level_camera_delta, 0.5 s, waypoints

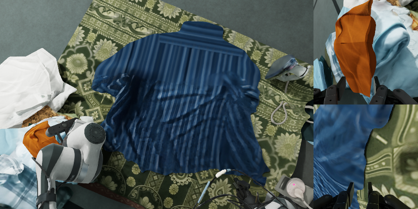R 326 1264 -190, -28 76 59, 1 61 -79, 29. L -443 988 -43, -64 74 -20, 64 66 39, 54. Camera 1313, -5 99 16, 100 5 0

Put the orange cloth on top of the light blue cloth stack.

R517424495500501500499 L522454506500499500501
